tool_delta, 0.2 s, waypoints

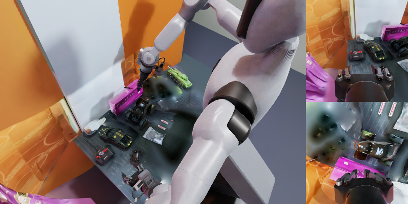R -84 1049 906, -25 97 6, -29 -2 -96, 21. L -119 1031 398, -55 58 61, 74 0 67, 59. Camera 1203, 0 79 61, 100 0 0

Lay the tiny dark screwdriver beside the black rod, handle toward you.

R450485499500494495504 L500500500500500500501
